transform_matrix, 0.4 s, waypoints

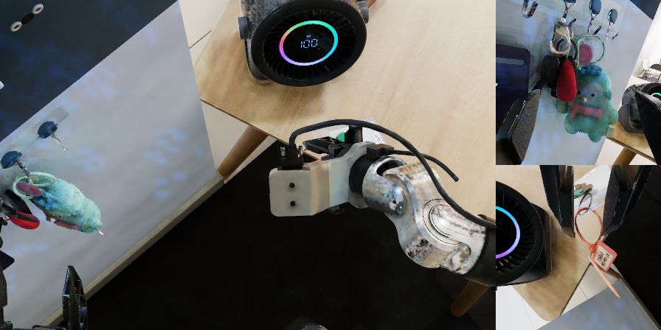R 290 -287 129, 62 6 -79, -64 63 -45, 23. L 421 15 218, 62 -73 29, -79 -57 24, 80. Camera 243 -118 974, 11 -13 -99, -75 -66 0
right matrix: -0.466 -0.636 0.616 0.290 -0.775 0.629 0.063 -0.287 -0.427 -0.448 -0.785 0.129; gripper: 0.023
left matrix: 0.007 -0.788 0.616 0.421 0.375 -0.569 -0.732 0.015 0.927 0.236 0.292 0.218; gripper: 0.080

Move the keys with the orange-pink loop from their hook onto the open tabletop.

right matrix: -0.547 -0.759 0.354 0.225 -0.837 0.501 -0.220 -0.407 -0.010 -0.417 -0.909 0.070; gripper: 0.000
left matrix: 0.007 -0.788 0.616 0.421 0.376 -0.569 -0.732 0.015 0.927 0.237 0.292 0.218
